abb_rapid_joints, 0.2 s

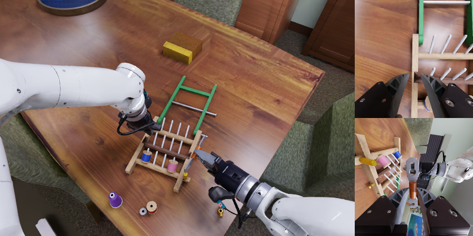R joints 9 -54 -62 -109 -13 16 -45, 425 52 160, 44 88 -18, -12 25 96, 14. L joints -24 -52 58 -84 -149 39 24, 505 262 62, 18 -2 -98, -7 -100 0, 24. Camera 84 6 804, 56 18 -81, 30 -95 0
T_ROB_R: MoveAbsJ [8.8,-53.7,-62.2,-108.8,-13.4,16.2,-44.7], vmax, fine, tool0;
T_ROB_R: g_MoveTo 14.1;
T_ROB_L: MoveAbsJ [-24.0,-51.9,58.3,-84.5,-148.8,39.2,23.6], vmax, fine, tool0;
T_ROB_L: g_MoveTo 24.2;

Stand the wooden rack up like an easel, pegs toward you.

T_ROB_R: MoveAbsJ [1.3,-55.8,-58.4,-96.8,-15.4,11.9,-55.4], vmax, fine, tool0;
T_ROB_R: g_MoveTo 0.0;
